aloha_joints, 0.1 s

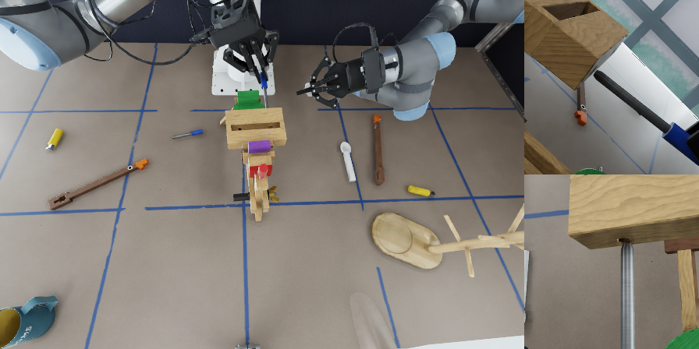R joints 26 -42 114 -96 104 79, 365 50 313, 16 38 -91, 1 -93 -38, 15. L joints -40 -107 -93 -190 -124 -63, 383 152 278, 1 -93 -38, -71 -27 65, 0. Camera 807 5 703, -41 7 -91, 6 100 5
[-0.701, -1.867, -1.624, -3.324, -2.170, -1.096, 0.00, 0.454, -0.733, 1.990, -1.680, 1.807, 1.375, 0.17]

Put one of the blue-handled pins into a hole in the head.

[-0.702, -1.867, -1.624, -3.324, -2.170, -1.096, 0.00, 0.463, -0.728, 1.980, -1.676, 1.814, 1.371, 0.00]
